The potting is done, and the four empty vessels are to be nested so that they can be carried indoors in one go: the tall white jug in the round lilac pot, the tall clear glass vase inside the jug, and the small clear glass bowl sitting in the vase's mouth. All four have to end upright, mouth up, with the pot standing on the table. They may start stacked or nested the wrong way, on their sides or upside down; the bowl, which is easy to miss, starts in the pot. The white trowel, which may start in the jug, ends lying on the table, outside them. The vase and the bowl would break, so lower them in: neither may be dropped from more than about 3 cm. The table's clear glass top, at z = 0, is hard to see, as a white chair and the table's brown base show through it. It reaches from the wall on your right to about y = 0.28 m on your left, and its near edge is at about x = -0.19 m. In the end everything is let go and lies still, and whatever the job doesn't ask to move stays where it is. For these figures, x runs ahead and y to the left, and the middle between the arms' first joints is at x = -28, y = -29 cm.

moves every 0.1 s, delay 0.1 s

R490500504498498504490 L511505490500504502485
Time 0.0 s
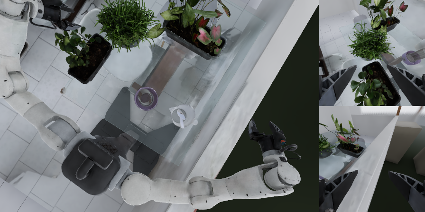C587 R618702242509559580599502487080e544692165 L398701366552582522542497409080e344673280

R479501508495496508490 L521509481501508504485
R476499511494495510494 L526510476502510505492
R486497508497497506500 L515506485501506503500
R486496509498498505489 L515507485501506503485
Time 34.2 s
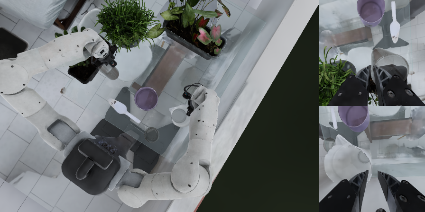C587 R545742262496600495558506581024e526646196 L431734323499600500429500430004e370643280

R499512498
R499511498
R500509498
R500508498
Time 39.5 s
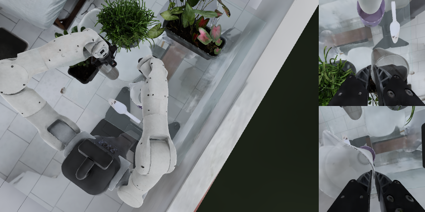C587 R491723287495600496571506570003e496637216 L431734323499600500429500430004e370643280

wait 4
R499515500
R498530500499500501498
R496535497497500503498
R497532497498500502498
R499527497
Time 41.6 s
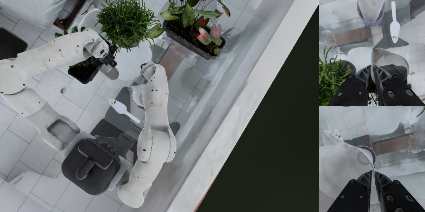C587 R490746288494600495571508570003e496643223 L431734323499600500429500430004e370643280

R500502499
R500502498
R500502499
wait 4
R500500500500500500524
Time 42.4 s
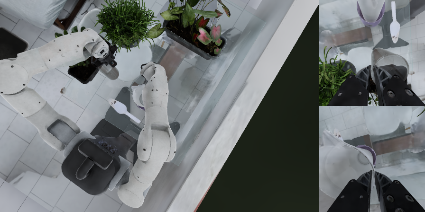C587 R490746287494600495571508570003e496643223 L431734323499600500429500430004e370643280

R500500500500500500524
R500500500500500500516
hold
hold
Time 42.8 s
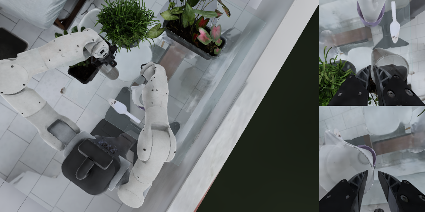C587 R490746287494600495571508570025e496643223 L431734323499600500429500430004e370643280

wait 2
R501481500 L510479492
R501463499 L519459484500499499497
R507457487500499500500 L526447483
R509462472500497501500 L525448484
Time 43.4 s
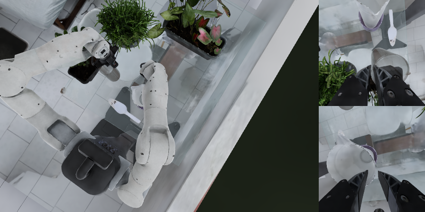C587 R490738285493600493570510571025e495640220 L436724318500600499430499429004e372639278

R509475466500497501500 L523457486502500499497
R508484468500498501500 L520465488
R507489468499498501500 L517470487501499500497e516482483
R505492479 L512480492e514484484
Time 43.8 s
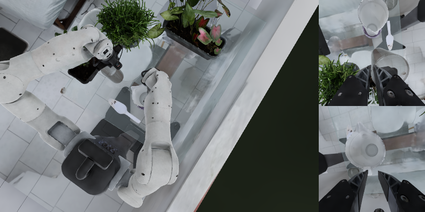C587 R493730272492599491567512574025e497631209 L444708312501600500430500429004e376633273

R503500479500498501500 L513482492
R502507473499497501500 L517479487
R503509468 L523475483501499499497
R502505479500499500500e513499484 L515483489e513489485
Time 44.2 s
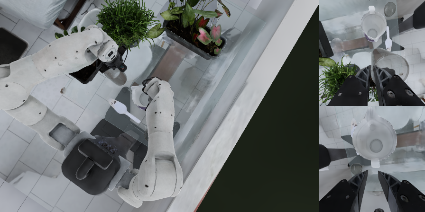C587 R494732261492599489564514576025e500628201 L452699306501600500431501427004e383627267

R500510481499499501500e515502488 L517488487e516489484
R499517478499498502500 L521488485
R500522472 L527486480502499500497
R500514482 L518491486
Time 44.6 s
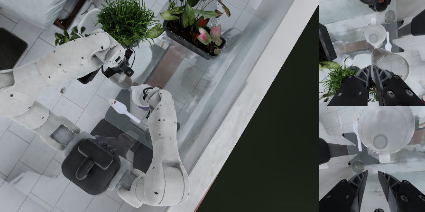C587 R495738252491599488562514577025e505629197 L460693299501600501432502427004e390624262

R499515484499499501500 L519497485
R500522483 L524500482
R499528477498499502500 L529502477500500500497e524495486
R498518484e514508499 L519501486e517495487
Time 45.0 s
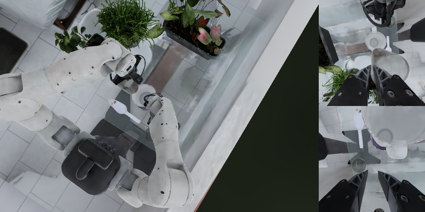C587 R495745247491599488561515578025e508630195 L468693293501600501432502426004e395623260

R499519486499499501500e514509500 L517504488
R499525485 L523507484501498499497
R498529480498499502500 L527511477
R498519486 L518507485
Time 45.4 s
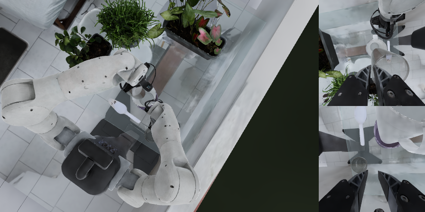C587 R495754241491599487560516579025e512633196 L477695286502600502434503425004e403622256

R499521486 L507503495
R500528484499499500500
R499530480498498501500
R498519487e513514504
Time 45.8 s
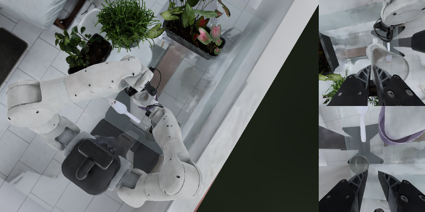C587 R496765234490599486558517580025e517638199 L480696283502600502433503426004e406622255

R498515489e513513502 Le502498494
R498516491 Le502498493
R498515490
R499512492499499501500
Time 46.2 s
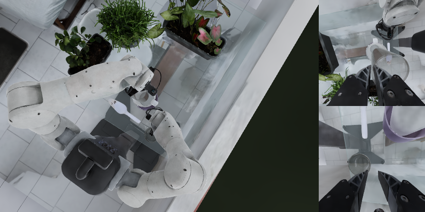C587 R496771231490598486558518580025e520642201 L480696283502600502433503425004e406622254

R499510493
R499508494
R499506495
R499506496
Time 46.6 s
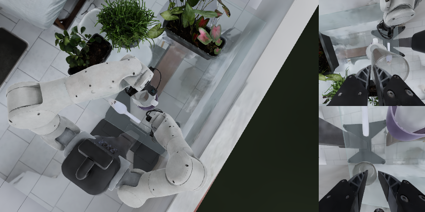C587 R495774229489598485557518580025e521644202 L480696283502600502433503425004e406622254

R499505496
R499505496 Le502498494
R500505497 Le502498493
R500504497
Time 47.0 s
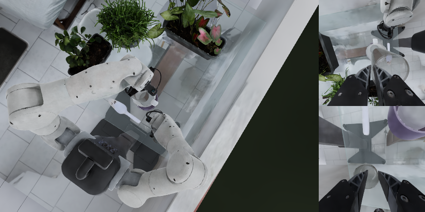C587 R495776228489598485557518580025e522645203 L480696283502600502433503426004e407622253

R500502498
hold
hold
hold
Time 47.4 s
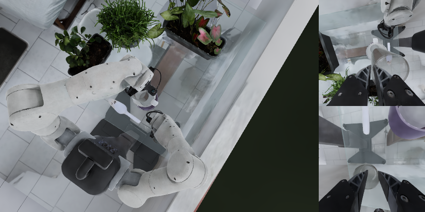C587 R495777228489598485557518580025e522646203 L480696283502600502433503425004e407621253

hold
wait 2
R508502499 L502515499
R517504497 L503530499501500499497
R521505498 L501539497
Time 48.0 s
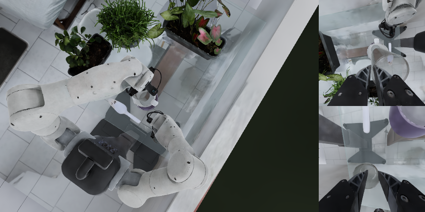C587 R497777227489598485556519580025e523646202 L481700284503600504434505425004e407622253

R513502500 L499524497
R512504500 L498524498
R516506499 L500531499
R519508498 L498539497
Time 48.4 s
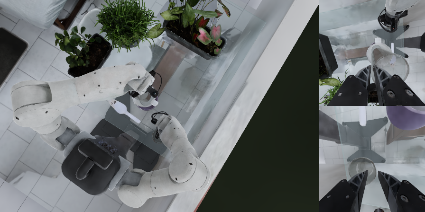C587 R504779226489598485556519580025e524647201 L482711284504600504433506426004e409623256

R511505499 L498524498
R504507499 L497524498e501507514
R501512499 L499531499e503510517
R501515498e508515504 L497539497
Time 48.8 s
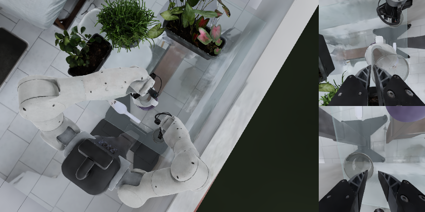C587 R507782225489598485557518580025e526649201 L482722284504600505434506425004e411626260

R500510498e507511501 L498525497
R499510499 L498525497
R499513500 L499532499
R499515498 L496539497
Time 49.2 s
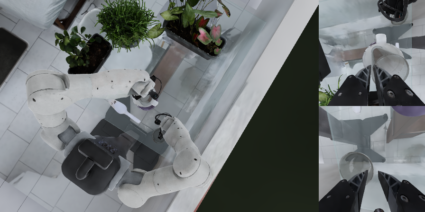C587 R507787224489598485557518580025e528653202 L482734284504600504434506426004e414629265

R499509499 L497525497
R499503500 L498522497
L499523499
R501500502 L497524497
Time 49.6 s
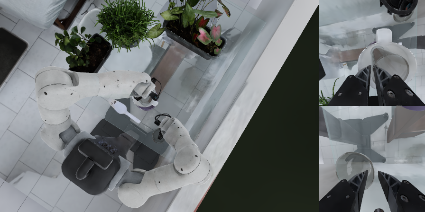C587 R507790224489598485557519580025e529656204 L482744284504600504434505425004e417634269

R501500502 L498520497e504511511
R500500502 L499516498e502510510
L499513497
L499508498
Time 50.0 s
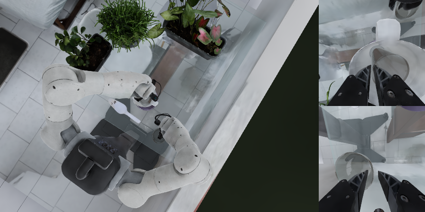C587 R507790224489598485557519580025e529656204 L482752284503600504433505426004e419637272

L499507498
L499507499
L499507498
L499507499
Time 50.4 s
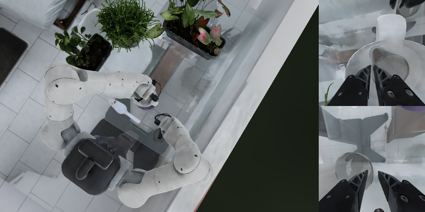C587 R507790224489598485557519580025e529656204 L482754284503600503433505425004e420639273

L499507499
L499507499
L499504499
L499502498
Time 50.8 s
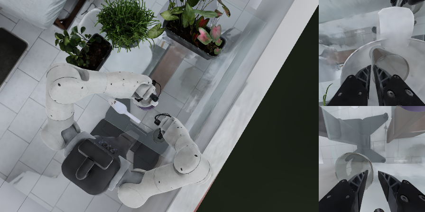C587 R507790224489598485557519580025e529656204 L481756284503600503433505425004e421640274

hold
hold
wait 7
R500500500499500500475 L499500499500500500516
R500500500499500500475 L497500497500500500516
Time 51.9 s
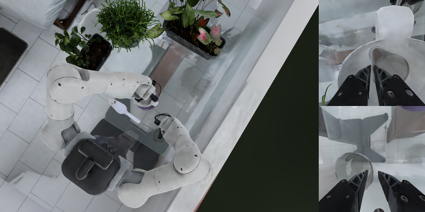C587 R507790224489598485557519580012e529656204 L481756283503600503433504426007e421640274

R500500500500500500489 L498500498500500500511
R501500500500500500495
R501500500500500500495 L499487500
R501500500500500500495 L499474500
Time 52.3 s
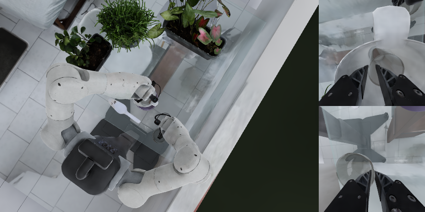C587 R507790224489598484557519580007e528655204 L481756282503600503433504426019e420639273

R500484501 L501460502
R500467501 L501453502
R498454510 L496451508501500498505
R497450518501499500495 L490452512501500498505
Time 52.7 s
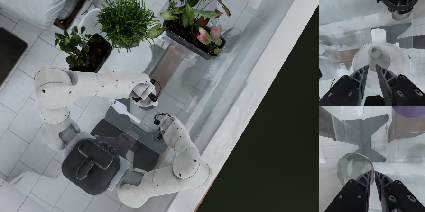C587 R506782224489598483557520580007e527650201 L480740282502600502433503426019e414633269

R496455520e490476480 L481468518501499499515
R497461517e493482482 L476484522501499500512e472496505
R495465516 L471492522500499500507e472500508
R496465517 L472493520499499500509
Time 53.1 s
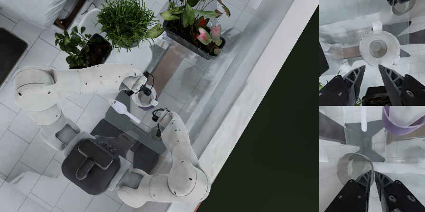C587 R504765230488598483556520581006e522641194 L472729289503600503433505426034e403628268

R497465517 L471492521500500500508
R497465516501499499495 L472492522500500500505
R496466517 L472492521
R496466518e492491493 L472493521
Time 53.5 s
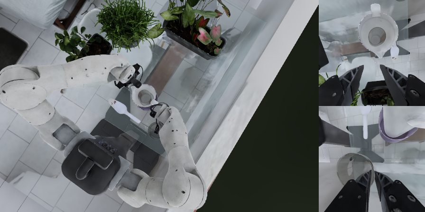C587 R501750237488598483555520581006e517635191 L460726299503600503433504426043e392628269

R496466518e493493494 L471493521
R494468520501499500495 L471492521e474504503
R494469522 L472492521e474506503
R494470522 L473493521
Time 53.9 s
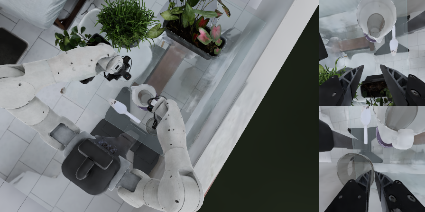C587 R499737244489598483554520582006e513632190 L448723307503600503433504426043e383629269

R492473524501499499495 L472492522
R491476527 L472492522
R490478527500498499495 L473492522
R489484530e492504522 L472493521
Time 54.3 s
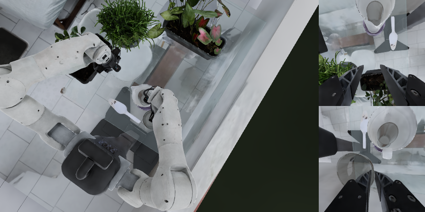C587 R495727255489598484553519582006e508630195 L437720316503600503433504426043e375631269

R487489533e493508526 L472492521
R487493532499499501495 L472492521
R487498532499498500495 L483495513
R486502534 L494499505
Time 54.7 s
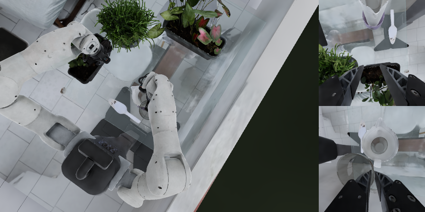C587 R491723266490598484553519583006e505632204 L428717323503600503433504426043e371632269

R486504531500498500495
R491504519
R493504514
R493503515499499500495
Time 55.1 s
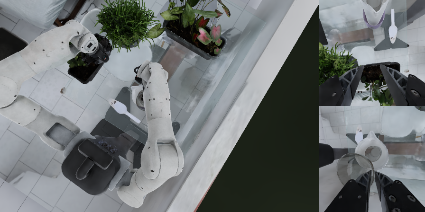C587 R487724277490598484551518584006e500636213 L427717323503600503433504426043e370632269

R492504515
R493504512
R495503509
R496502508500499500495
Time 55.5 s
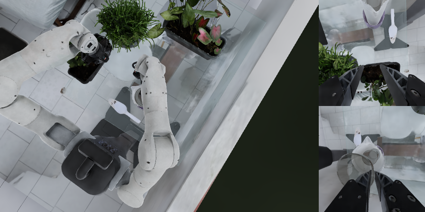C587 R485725283490598484551519584006e498640218 L427717323503600503433504426043e370632269

R497502506 Le504496496
R497501505 Le504496496
R497501504
R497501504
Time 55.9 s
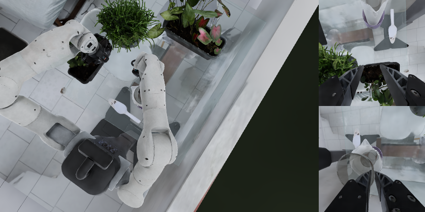C587 R484726285491598484550518584006e496641221 L427717323503600503433504426043e371631268

R497501504499499501495
R498501504
Re493500503
Re494498501
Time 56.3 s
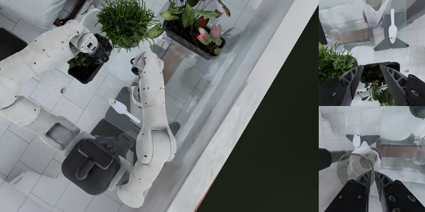C587 R483726287490598484550519585006e495643222 L427717323503600503433504426043e371631268

hold
R500498500
R500498500
R500498500
hold
